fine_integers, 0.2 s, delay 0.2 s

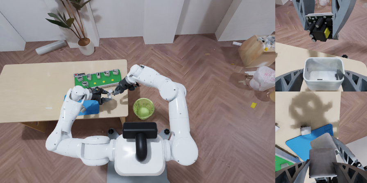R 443 182 206, -20 69 -70, -93 9 35, 36. L 421 235 155, 23 -72 -65, -95 -31 0, 47. Camera -83 3 1227, 46 1 -89, 0 -100 -1
44265,18178,20603,-16497,20774,10334,3620,42142,23500,15533,20076,-14511,9197,4662

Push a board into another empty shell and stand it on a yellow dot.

43341,21281,22238,-21216,15026,9295,2926,42140,23507,15517,20088,-14519,9189,4014
